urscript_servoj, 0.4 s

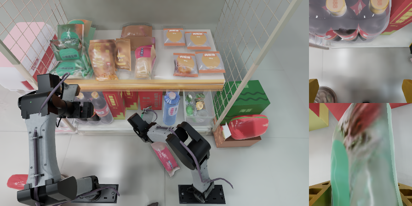R joints 47 112 62 -7 27 51, 356 28 155, 66 6 -75, -14 -97 -20, 52. L joints 12 78 98 -85 7 11, 275 291 430, 45 -1 -90, 0 -100 2, 94. Camera -97 -38 1048, 55 1 -83, 1 -100 -1
servoj([0.8197, 1.9544, 1.0811, -0.1144, 0.4639, 0.8927]) # right
rq_move(115) # right
servoj([0.2154, 1.3581, 1.7072, -1.4757, 0.1161, 0.1880]) # left
rq_move(0) # left

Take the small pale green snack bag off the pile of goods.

servoj([0.8186, 1.9833, 1.0824, -0.1032, 0.4989, 0.8914]) # right
rq_move(118) # right
